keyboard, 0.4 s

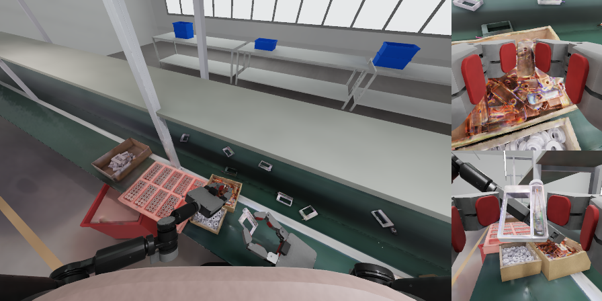R 97 643 212, -78 -16 61, 61 3 79, 33. L 10 779 436, 48 60 64, 80 0 -59, 22. Base. Camera 879, 1 73 69, 100 -1 0

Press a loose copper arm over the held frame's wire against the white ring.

R> x9 L> a9 r20 s8 k3 l3 x1
